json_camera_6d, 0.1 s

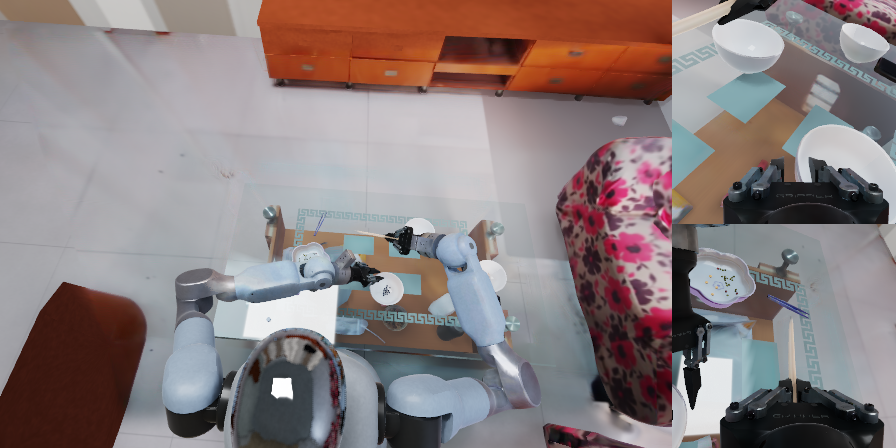R 171 43 1162, -54 -10 84, 18 -98 0, 5. L 162 187 1223, 73 13 67, 43 68 -60, 27. Camera 1226, 2 -43 -90
{"right": {"position": [0.171, 0.043, 1.162], "rotation": [-0.826, -0.145, -0.545, 0.176, -0.984, -0.005], "gripper": 0.005}, "left": {"position": [0.162, 0.187, 1.223], "rotation": [0.534, -0.723, -0.439, 0.428, 0.679, -0.597], "gripper": 0.027}}

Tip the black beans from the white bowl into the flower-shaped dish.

{"right": {"position": [0.171, 0.043, 1.162], "rotation": [-0.826, -0.144, -0.545, 0.175, -0.984, -0.006], "gripper": 0.000}, "left": {"position": [0.163, 0.187, 1.224], "rotation": [0.537, -0.720, -0.439, 0.426, 0.681, -0.595], "gripper": 0.000}}
